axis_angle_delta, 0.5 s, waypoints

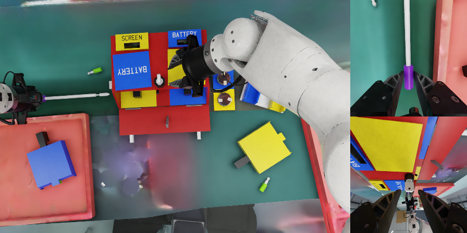R 474 50 183, -6 66 -75, -100 -9 0, 41. L 436 488 31, 13 0 -99, -99 -4 -13, 21. Camera 301 -1 868, 9 5 -99, 0 -100 -5

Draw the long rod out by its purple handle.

right position: 0.0 0.0 0.0; gripper: 4.2
left position: 0.1 0.2 -1.3; rotation: -0.05 0.90 0.44 0.8; gripper: 1.1
